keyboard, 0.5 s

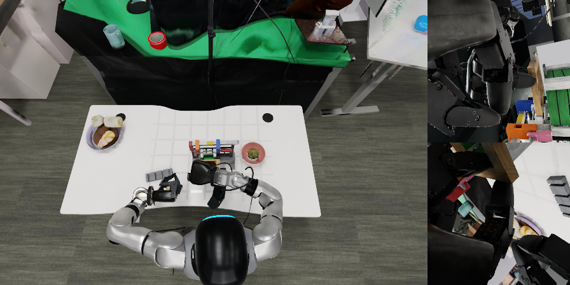R -74 912 283, -7 89 46, -99 -2 -11, 14, tips -8 77 126, 2 101 124, -44 50 62. L -167 889 267, 33 4 94, -86 -40 32, 2, tips -14 -79 123, -8 -87 118, -52 -47 58. Camera 1077, -2 91 42, 100 2 0

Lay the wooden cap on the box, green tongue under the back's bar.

R> a1 f6 w7 e1 x14 L> x2
